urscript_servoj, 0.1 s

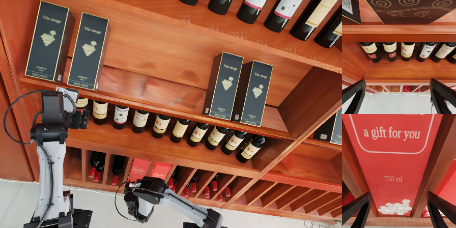R joints 64 187 82 77 61 23, 314 9 125, 97 0 -23, 1 -100 4, 86. L joints 18 50 65 -48 16 9, 269 342 679, 85 0 -52, 1 -100 1, 98. Camera -303 130 1324, 71 -18 -68, 2 -96 27
servoj([1.1165, 3.2614, 1.4318, 1.3461, 1.0640, 0.3949]) # right
rq_move(32) # right
servoj([0.3229, 0.8732, 1.1392, -0.8414, 0.2732, 0.1625]) # left
rq_move(0) # left

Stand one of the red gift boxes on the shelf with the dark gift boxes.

servoj([1.1176, 3.2262, 1.4219, 1.3347, 1.0632, 0.4040]) # right
rq_move(34) # right
